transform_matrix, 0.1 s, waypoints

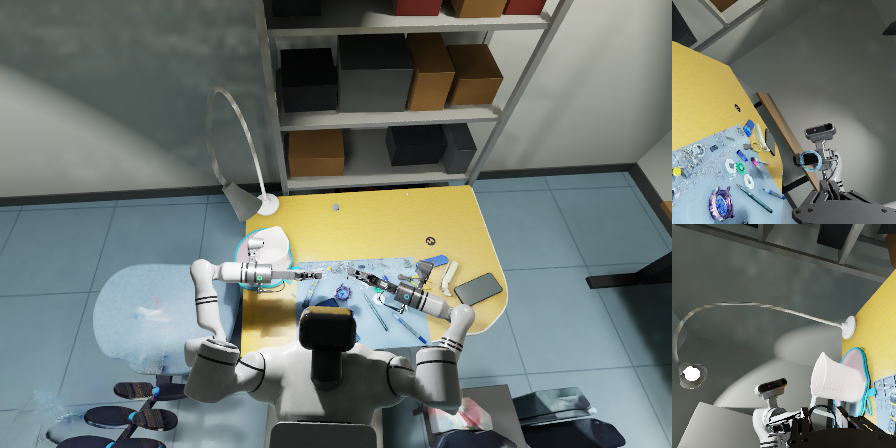R 311 -67 191, 39 92 -2, 26 -13 -96, 35. L 294 32 201, 5 -99 -11, -50 -12 86, 3. Camera -152 -3 1195, 53 -1 -85, 3 -100 3
right matrix: 0.884 0.264 0.386 0.311 -0.364 -0.130 0.922 -0.067 0.294 -0.956 -0.019 0.191; gripper: 0.035
left matrix: 0.862 -0.503 0.052 0.294 -0.008 -0.117 -0.993 0.032 0.506 0.856 -0.105 0.201; gripper: 0.003

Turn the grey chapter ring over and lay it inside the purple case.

right matrix: 0.881 0.262 0.395 0.300 -0.391 -0.070 0.918 -0.068 0.268 -0.963 0.040 0.196; gripper: 0.030
left matrix: 0.883 -0.468 0.028 0.290 0.000 -0.060 -0.998 0.011 0.469 0.882 -0.053 0.202; gripper: 0.002
